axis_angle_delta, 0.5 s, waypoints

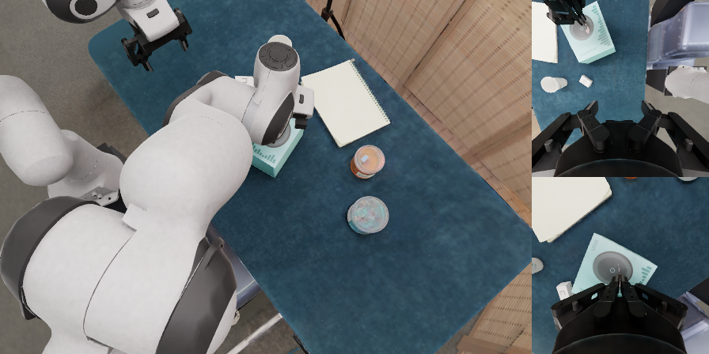R 460 27 139, -1 2 -100, -66 -75 -1, 3. L 328 258 300, 1 -1 -100, -100 -1 -1, 85. Camera 234 -263 968, 16 22 -96, 81 -58 0

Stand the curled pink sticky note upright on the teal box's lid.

right position: 0.4 0.4 -1.5; rotation: -0.75 -0.34 -0.57 1.8; gripper: 0.0
